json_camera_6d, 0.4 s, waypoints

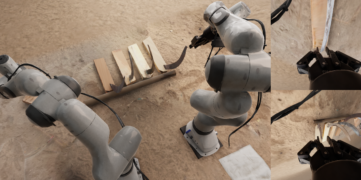R 354 -268 1131, -45 33 83, -86 11 -51, 38. L -707 8 1200, -16 46 87, -32 81 -49, 35. Camera 1132, 0 -52 -86
{"right": {"position": [0.354, -0.268, 1.131], "rotation": [0.261, 0.936, -0.236, -0.856, 0.111, -0.505], "gripper": 0.038}, "left": {"position": [-0.707, 0.008, 1.200], "rotation": [0.935, 0.353, -0.018, -0.316, 0.813, -0.489], "gripper": 0.035}}

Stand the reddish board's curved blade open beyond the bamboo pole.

{"right": {"position": [0.354, -0.268, 1.131], "rotation": [0.261, 0.936, -0.235, -0.856, 0.112, -0.505], "gripper": 0.038}, "left": {"position": [-0.709, 0.008, 1.202], "rotation": [0.934, 0.356, -0.013, -0.316, 0.812, -0.491], "gripper": 0.000}}
